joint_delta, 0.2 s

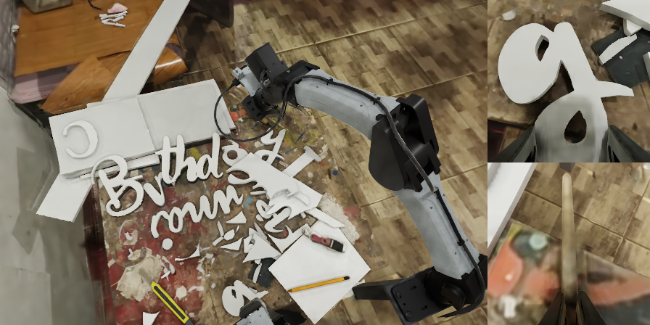R joints 19 149 127 -40 -3 -5, 574 -101 14, 43 21 -88, 42 -91 -1, 10. L joints -96 97 45 -45 -39 -113, 80 73 28, 63 2 -77, 20 -97 14, 48. Camera 131 88 695, 39 -15 -91, -35 -94 0

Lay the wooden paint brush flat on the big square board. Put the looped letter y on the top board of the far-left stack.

R501467567437506497495 L505426576418500511495
